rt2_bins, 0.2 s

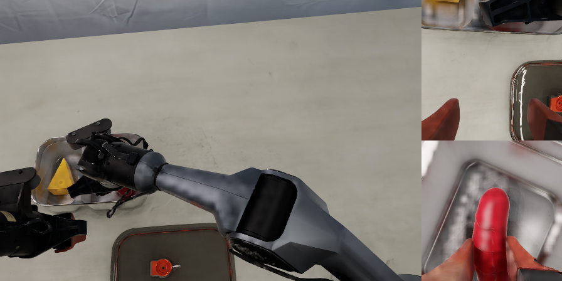R 322 146 29, 30 10 -95, 36 -93 1, 26. L 189 216 115, 20 -26 -94, -6 -97 25, 59. Camera -12 -3 729, 49 -6 -87, -12 -99 0

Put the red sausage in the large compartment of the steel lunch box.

0 128 128 123 128 129 129 214 128 128 128 128 128 128 101
